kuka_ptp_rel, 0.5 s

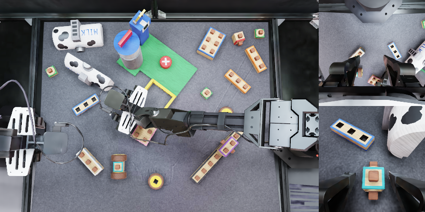R joints -5 34 -1 -52 16 63, 108 138 22, 28 65 -71, 92 -39 0, 53. L joints -5 -36 38 1 88 -4, -7 305 192, 0 -1 -100, 100 -1 0, 53. Camera 2 -9 844, 12 0 -99, 0 -100 0

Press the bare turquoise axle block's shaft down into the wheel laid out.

R: PTP_REL {A1 0.02, A2 -0.06, A3 0.97, A4 -2.74, A5 -0.56, A6 2.81}
R: GRIP(54.0)
L: GRIP(54.0)
